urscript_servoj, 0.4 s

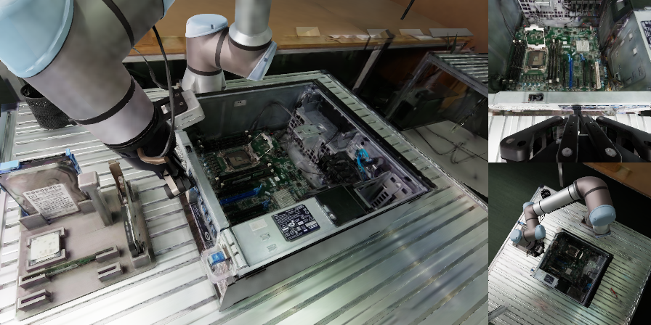R joints 42 -78 104 -99 -74 39, 456 -199 144, 0 42 -91, 100 0 0, 0. Camera 721 -275 515, -55 39 -73, 43 89 16
servoj([0.7297, -1.3666, 1.8221, -1.7308, -1.2948, 0.6871])
rq_move(254)

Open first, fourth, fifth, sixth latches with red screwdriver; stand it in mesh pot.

servoj([0.7035, -1.3719, 1.7316, -1.6248, -1.3018, 0.6603])
rq_move(255)
